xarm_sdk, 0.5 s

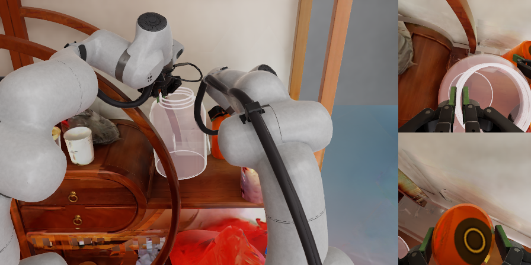R 756 -178 168, 62 34 -71, 47 -88 0, 81. L 589 26 317, 58 3 -81, 17 -98 8, 8. Camera -520 -84 802, 88 -1 -48, -1 -100 0
right.set_servo_cartesian([756.1, -178.0, 167.8, -179.7, -45.1, 28.1])
right.set_gripper_position(804)
left.set_servo_cartesian([588.7, 26.4, 317.0, 174.1, -35.1, 13.3])
left.set_gripper_position(78)

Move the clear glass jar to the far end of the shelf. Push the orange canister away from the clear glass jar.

right.set_servo_cartesian([736.7, -188.7, 188.1, -179.7, -45.1, 28.1])
right.set_gripper_position(850)
left.set_servo_cartesian([589.1, 25.1, 344.3, 174.8, -35.1, 12.4])
left.set_gripper_position(0)
